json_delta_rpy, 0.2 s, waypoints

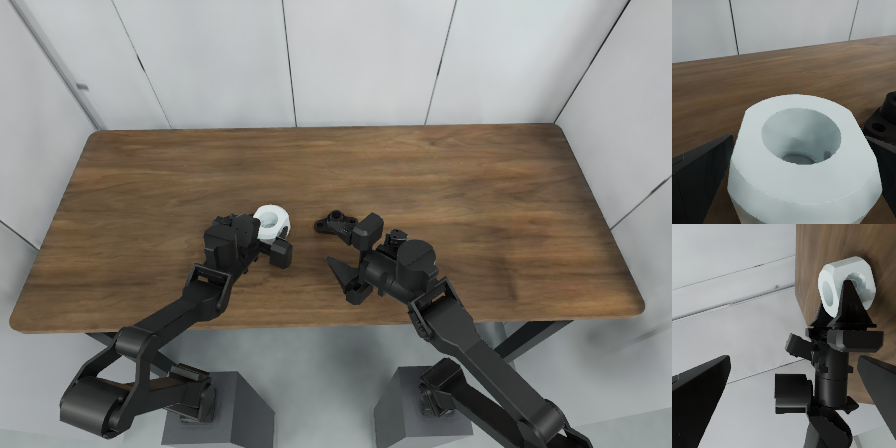R 235 -36 175, 62 77 -15, -29 5 -95, 85. L 358 110 56, 86 -39 -32, -42 -91 -1, 85. Camera -135 -30 819, 54 -2 -84, -3 -100 0

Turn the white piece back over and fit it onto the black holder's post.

{"right": {"position": {"x": 0.1, "y": -0.1, "z": 0.1}, "rotation": {"roll": -0.1, "pitch": 0.0, "yaw": -0.3}, "grip": 1.00}, "left": {"position": {"x": -35.4, "y": 16.6, "z": 12.7}, "rotation": {"roll": 0.4, "pitch": 0.1, "yaw": 0.1}, "grip": 1.00}}
